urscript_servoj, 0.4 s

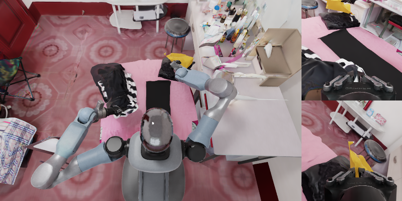R joints -118 -64 66 86 103 -11 23, 767 -147 189, 85 12 -52, 43 -72 55, 9. L joints 154 -27 -126 -137 -83 37 33, 311 209 200, 45 -65 -61, -70 -68 22, 10. Camera -161 13 1259, 45 2 -89, 3 -100 -1
servoj([-2.0517, -1.1230, 1.1493, 1.5064, 1.7989, -0.1856, 0.4019]) # right
rq_move(233) # right
servoj([2.6913, -0.4730, -2.1976, -2.3831, -1.4490, 0.6427, 0.5685]) # left
rq_move(231) # left

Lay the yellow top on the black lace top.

servoj([-2.1080, -1.1987, 1.1290, 1.5353, 1.7582, -0.1842, 0.4527]) # right
rq_move(255) # right
rq_move(255) # left
